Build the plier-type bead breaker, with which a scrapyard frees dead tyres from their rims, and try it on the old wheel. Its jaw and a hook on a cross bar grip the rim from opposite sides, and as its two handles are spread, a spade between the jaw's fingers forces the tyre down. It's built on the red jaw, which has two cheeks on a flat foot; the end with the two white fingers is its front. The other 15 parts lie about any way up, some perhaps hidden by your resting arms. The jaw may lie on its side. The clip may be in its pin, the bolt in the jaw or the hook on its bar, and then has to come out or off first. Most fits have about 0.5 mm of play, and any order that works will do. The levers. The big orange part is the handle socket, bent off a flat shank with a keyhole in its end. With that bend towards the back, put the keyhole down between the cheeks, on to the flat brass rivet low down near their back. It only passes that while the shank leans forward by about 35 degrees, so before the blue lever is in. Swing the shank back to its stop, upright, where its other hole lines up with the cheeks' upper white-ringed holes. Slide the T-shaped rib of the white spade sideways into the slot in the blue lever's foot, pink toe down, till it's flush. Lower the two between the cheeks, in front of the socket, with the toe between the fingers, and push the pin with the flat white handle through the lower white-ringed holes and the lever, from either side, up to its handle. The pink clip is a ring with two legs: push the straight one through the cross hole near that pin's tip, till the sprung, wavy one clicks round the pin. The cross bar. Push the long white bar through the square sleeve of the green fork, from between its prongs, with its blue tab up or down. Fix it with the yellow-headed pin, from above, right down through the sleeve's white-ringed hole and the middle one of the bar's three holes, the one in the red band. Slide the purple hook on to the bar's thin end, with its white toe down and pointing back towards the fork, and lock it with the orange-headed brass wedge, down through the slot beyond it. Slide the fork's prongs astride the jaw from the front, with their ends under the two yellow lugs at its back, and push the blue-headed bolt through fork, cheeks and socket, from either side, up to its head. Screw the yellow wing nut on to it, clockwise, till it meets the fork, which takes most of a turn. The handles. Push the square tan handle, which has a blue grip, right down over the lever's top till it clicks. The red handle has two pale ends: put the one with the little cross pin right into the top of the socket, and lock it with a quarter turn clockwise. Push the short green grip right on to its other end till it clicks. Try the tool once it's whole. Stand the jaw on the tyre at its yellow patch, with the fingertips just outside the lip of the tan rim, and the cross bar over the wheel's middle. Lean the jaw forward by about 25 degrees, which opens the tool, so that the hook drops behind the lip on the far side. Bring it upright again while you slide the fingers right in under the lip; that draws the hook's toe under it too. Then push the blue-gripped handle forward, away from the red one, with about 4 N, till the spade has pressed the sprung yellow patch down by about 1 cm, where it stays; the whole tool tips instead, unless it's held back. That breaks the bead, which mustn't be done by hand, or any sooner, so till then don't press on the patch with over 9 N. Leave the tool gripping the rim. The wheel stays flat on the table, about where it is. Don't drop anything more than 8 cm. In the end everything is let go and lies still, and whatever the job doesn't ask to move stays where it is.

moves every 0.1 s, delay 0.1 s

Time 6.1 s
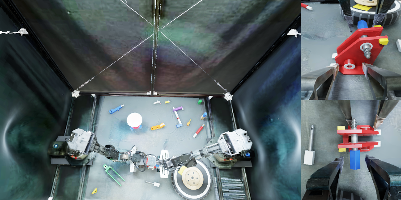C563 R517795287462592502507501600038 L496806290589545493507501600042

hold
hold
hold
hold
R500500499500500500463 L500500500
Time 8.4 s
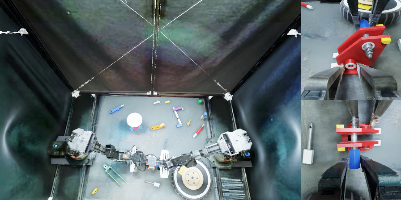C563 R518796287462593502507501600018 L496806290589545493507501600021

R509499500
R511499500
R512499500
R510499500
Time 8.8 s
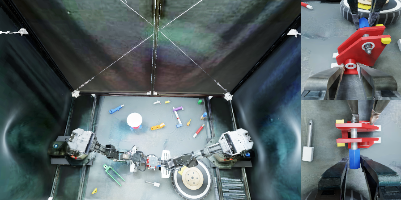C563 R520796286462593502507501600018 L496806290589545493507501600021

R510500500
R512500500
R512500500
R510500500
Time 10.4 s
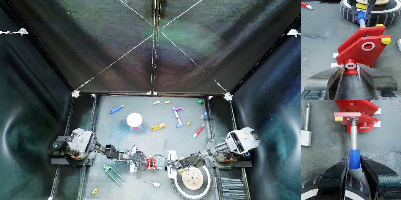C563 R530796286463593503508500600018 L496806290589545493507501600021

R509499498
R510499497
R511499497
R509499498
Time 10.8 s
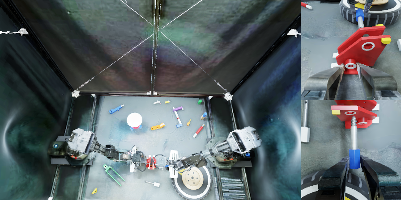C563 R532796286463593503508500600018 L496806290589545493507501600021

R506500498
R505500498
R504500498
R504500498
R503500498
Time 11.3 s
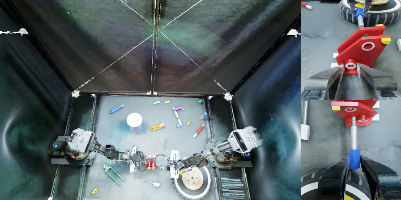C563 R533796286463593503508500600018 L496806290589545493507501600021

R503500498
R502500499
hold
hold
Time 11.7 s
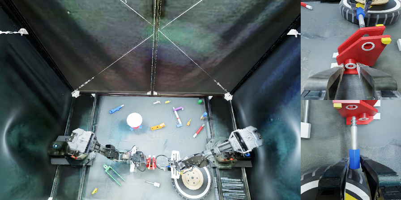C563 R533796286462593502508501600018 L496806290589545493507501600021

hold
R512503518500499498490 L489499495500498500490
R523505537500499495490 L478499488500497500490
R530506553500500492490 L471499482500497499490
R533508560499502491490 L468499481500497499490
R533511553498502491490 L468499484500497500490
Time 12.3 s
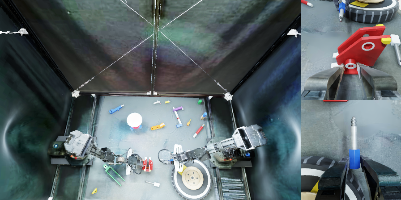C563 R542797300469595502503499600018 L487806285589545496504502600021

R530514546498502492490 L468499486501496500490
R521520529498502495490 L469500486501496500490
R512524517499502497490 L470499485501496499490
R505523507 L475500483501496500490
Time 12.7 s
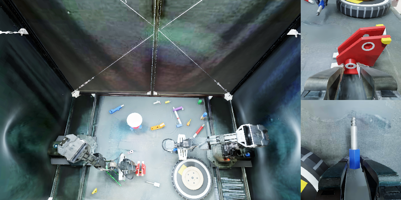C563 R549802312474597501504500600018 L476805278589545499500502600021

R503522503 L482500482501495500490
R503514503 L491501480500494500490
R503509503 L499501476500494500490
R503506503 L503503473501495500490
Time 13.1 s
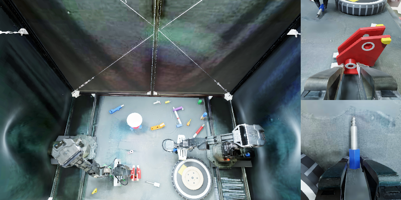C563 R550806312474597501504500600018 L471804270589545504494502600021

R503505503 L504505473501495500490
R503505503 L504505473501494500490
R503505503 L504505473501494500490
R502504503 L504505471501495500490
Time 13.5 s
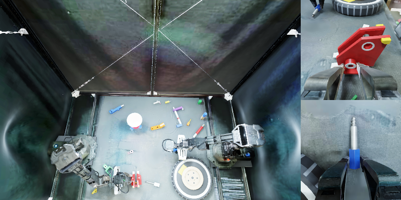C563 R550807312475597501504500600018 L472805259589545511487502599021

R502503501 L504505472501495501490
L503504481501497501490
L503503491
L502504498
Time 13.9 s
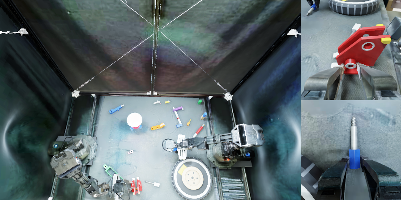C563 R550807312475597501504501600018 L472805253588545513484502599021

L502504499
L502503500
L503503500
L502502499
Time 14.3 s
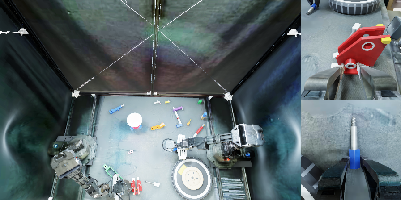C563 R550807312475597501504501600018 L472806253588545514484502599020

L501501500
hold
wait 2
R500500500500499500517 L501501500500500500514
R501501500500500500517 L501500501500500500507
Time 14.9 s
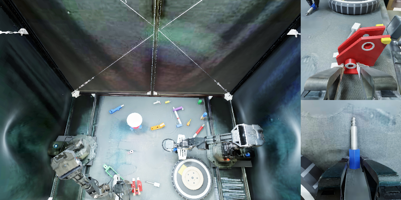C563 R550807312476597501504500600019 L473806253588545514484501599022

R500500500500500500514
L500502502
R499498500
hold
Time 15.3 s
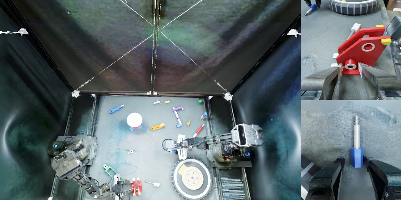C563 R551808313476597500504500600033 L473806253588545514484501599027

R499498500
R498499500
R498498500
R498498500
hold
R501487500 L490495498
R504477500 L480490496
R503473503498505500500 L477483489497503500500
R501475506497510500500 L478480482494506500500
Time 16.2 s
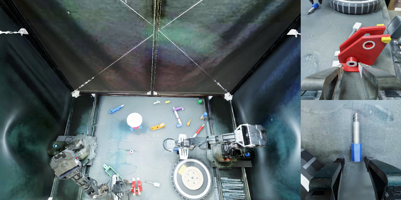C563 R553802313477597500507501600033 L468803251588546512485504599027

R495482514494523499500 L490474470487512503500
R489488520491534498500 L499469457481519505500
R485493525489541498500 L501458449477525506500
R484497527488543497500 L500450451477528506500
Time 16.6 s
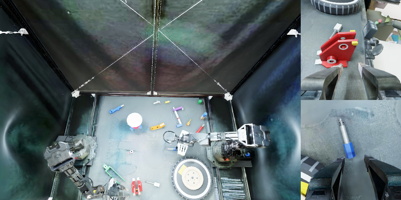C563 R552798317479598499541509591033 L467794239585550486503522597027

R484498527487543497506 L490440459481532505500
R484497527487544497506 L482436467485534505500
R484498527487544497506 L470438487494534505500
R483498527487543497500 L468446500498531503500
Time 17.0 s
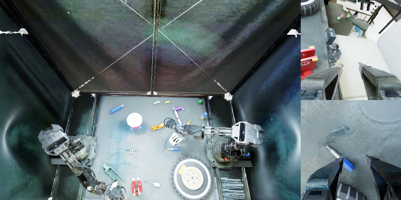C563 R548798324482598495583518553040 L462773230567550446536541584027

R489499518492527498500 L474460505501521502500
R488498518492528498500 L472471524509516503500
R485497520490534497500 L467476542519517502500
R484497527488542497500 L467479564526514500500
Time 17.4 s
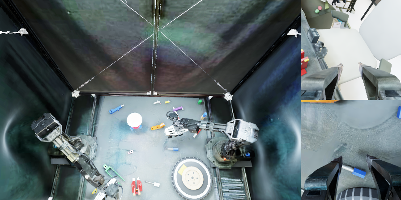C563 R544797329483598491597519513041 L452762236550556434553540574027

R484497529488543497500 L474484574527508500500
R484497528488543497500 L480490572525501500500
R484497528488543497500 L481492570523497501500
R483497527488543497500 L484492565521494501500
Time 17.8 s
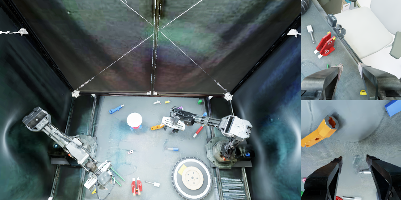C563 R537796337480597486586510450041 L443756266547577456556513582027

R484497528488543497500 L486492560519492502500
R484496525489539498500 L491493540512494501500
R486497523490536498500 L496494523507496500500
R490498516493524499500 L500496508
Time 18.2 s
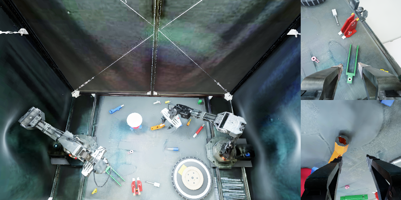C563 R531795344477596483556499417041 L440755279548582470551501586027

R493497510496513499500 L501497501
R496498506498506500500 L502497498
R497498503 L502497497
R498498502 L502496497
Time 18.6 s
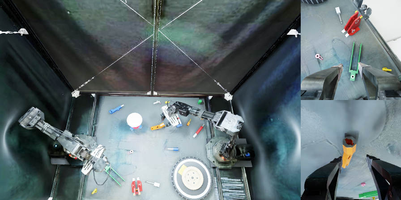C563 R529795346476596483547496412041 L439755280548583472550500587027

R498498502 L502497497
R498498502 L501498497
R498498502 L501499497
R499499502
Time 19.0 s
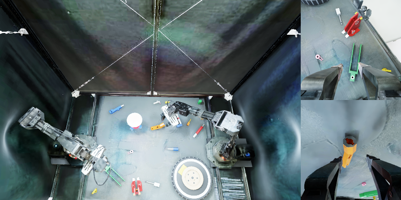C563 R529794346476595483546496411041 L440754280549583472550501587027

hold
hold
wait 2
R499509501
R498518502501499500500
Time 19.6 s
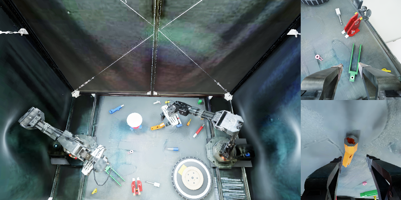C563 R529795346475595483546495411041 L440754279549583471550501587027

R498523502
R499524498
R500523496
R501524494
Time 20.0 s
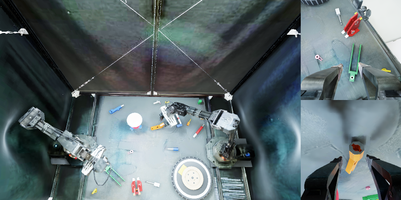C563 R527802348474595484545497411041 L440754279549583471550501587027

R502517493
R503509493
R503505493
R504505493
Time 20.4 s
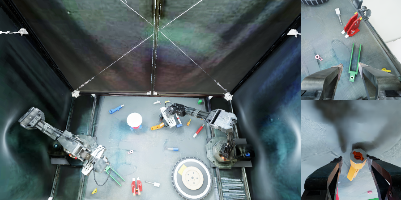C563 R527805348474595484545497411041 L440754279548583471550501587027

R503505493
R503505493
R502503494
R501502495
R500500497
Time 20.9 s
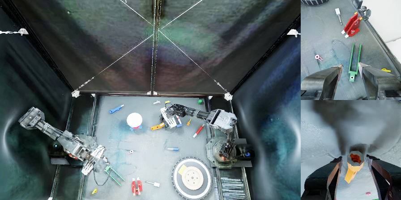C563 R528806347475596483546496411041 L440754279549583471550501587027

hold
hold
hold
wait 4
R500500501501500501460
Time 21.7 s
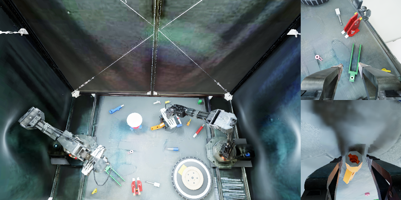C563 R528806347476596483546496411041 L440754279549583471550501587027

R499499501501500501460
R500499500501500500474
R500499500500500500475
R499498500500500500474
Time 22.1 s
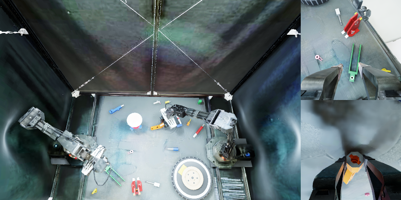C563 R528806346476596483546496411027 L440754279549583471550501587027

hold
hold
R499498501
R499498501
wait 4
R498499501
hold
R491494487507493501490
R484488473513485501490
R476482455519476502490
R476482446521472500490
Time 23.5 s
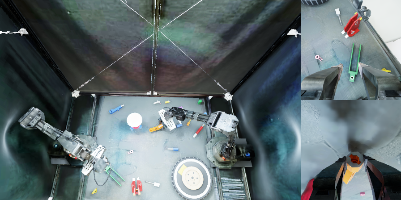C563 R523802340476597493559509419027 L440754279549583471550501587027

R475481442524469500490
R474479443526467501490
R472478443526466501490
R469475444527466502490
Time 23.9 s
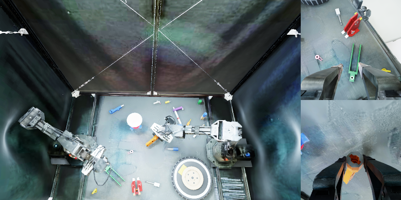C563 R515796319474596511584528453027 L440754279549583471550501587027

R467474444527467502490
R466472444527467503490
R466475444527467502490
R466478444528467501490
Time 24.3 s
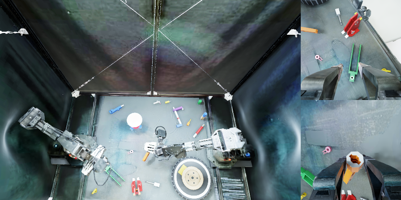C563 R505787300462588528592540500027 L440754279549583471550501587027

R466478444528467501490
R466478443528467502490
R466477443527468502490
R467479444527469501490
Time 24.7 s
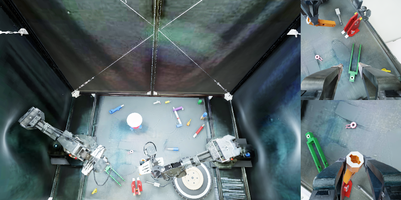C563 R494778282446577536581534548027 L440754279549583471550501587027

R470480449525472502490
R472481453522474502490
R481489472514484501490
R490497489507493501490
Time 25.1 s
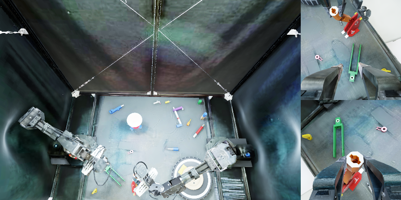C563 R485771266434567534560519578027 L440754279549583471550501587027

R495501500503499501490
R497503503
R497502503
R497502503
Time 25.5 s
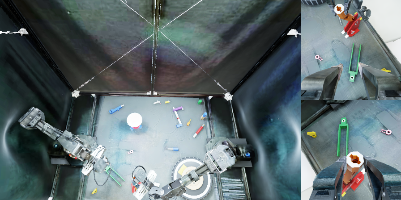C563 R484771266433566535559518578027 L440754279549583471550501587027

R497502503
R498501502
R499501502
hold
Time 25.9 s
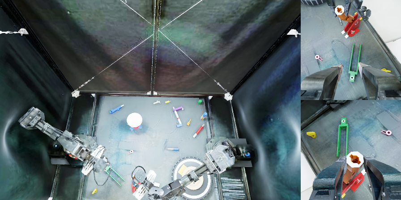C563 R484771266433565536559517579027 L440754279549583471550501587027

hold
R499501502
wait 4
R501503498
R501506497
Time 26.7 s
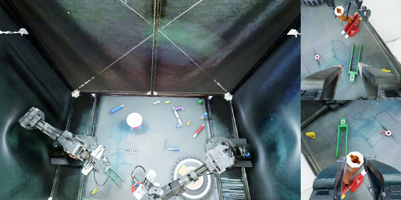C563 R483771267433565536559518578027 L440754279549583471550501587027

R501506496
R502506497
R503503497
R502503498
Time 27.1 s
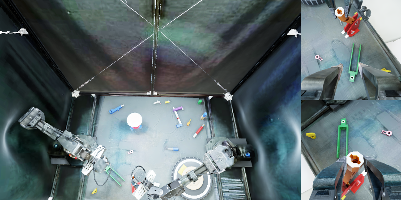C563 R483772267433565536560518578027 L440754279549583471550501587027

R503503498
R503505497
R502503498
R502503499
R502502499
R502502499
R501501498
hold
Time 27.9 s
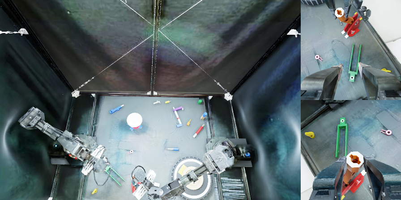C563 R483773267433565536560518578027 L440754279549583471550501587027

R500499498
hold
hold
hold
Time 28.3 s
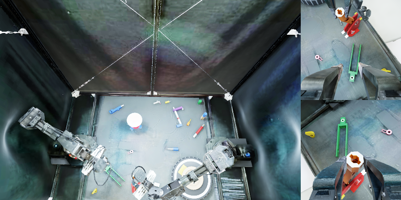C563 R484773266433565536559518578027 L440754279549583471550501587027

hold
R500500499
R501500499
R501501498
R500502499
R500502499
R500503500
R501502500
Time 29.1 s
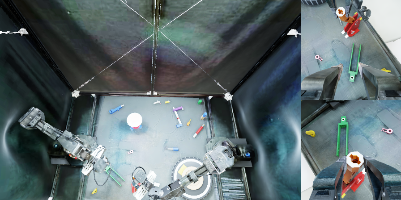C563 R484774266433565536559518578027 L440754279549583471550501587027

hold
R501503499
R500504499
R500506499
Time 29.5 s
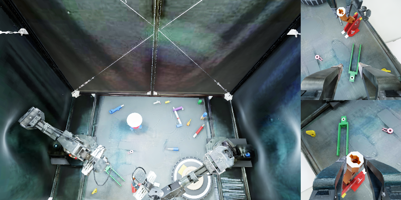C563 R484774265433565536559518578027 L440754279549583471550501587027

R501505498
R501503499
R500503499
R500502499
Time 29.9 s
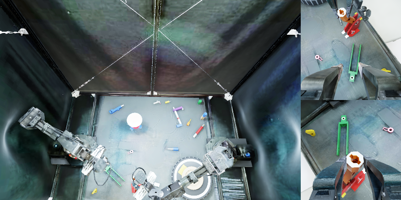C563 R484775265433565536560518578027 L440754279549583471550501587027

hold
hold
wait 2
R500507499
R500513499
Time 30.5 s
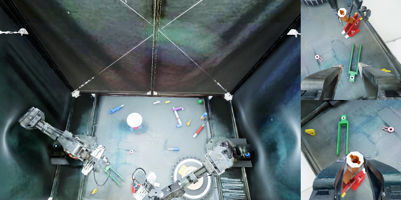C563 R484775264433565536560518578027 L440754279549583471550501587027

R501518499
R501519498
R501520499
R501521499
